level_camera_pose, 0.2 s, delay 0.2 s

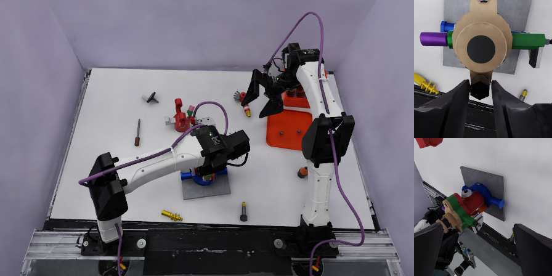R 161 769 576, -66 75 4, 75 66 -6, 81. L 3 798 370, -15 87 48, 96 0 29, 25. Camera 965, 0 86 51, 100 0 0
R540692394434575504575566494081 L501700342485587548596500529025

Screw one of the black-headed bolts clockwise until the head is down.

R540692394434575504575566494082 L501700342485587548596500529014
